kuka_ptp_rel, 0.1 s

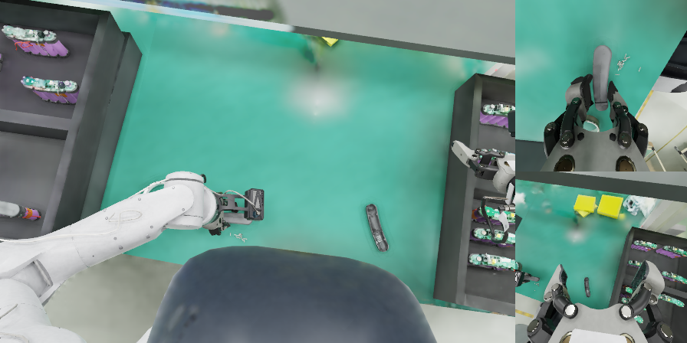R joints -66 16 63 -124 13 13 18, 458 -345 368, 77 22 -59, 25 -97 -4, 121. L joints 60 -51 -30 -105 56 -27 -65, 282 112 49, 3 -26 -97, -99 -16 1, 25. Camera 183 18 1068, 22 3 -98, 16 -99 0

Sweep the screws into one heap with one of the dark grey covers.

L: PTP_REL {A1 -2.12, A2 0.56, A3 -1.22, A4 1.22, A5 -3.04, A6 -2.39, A7 -1.19}
L: GRIP(0.0)
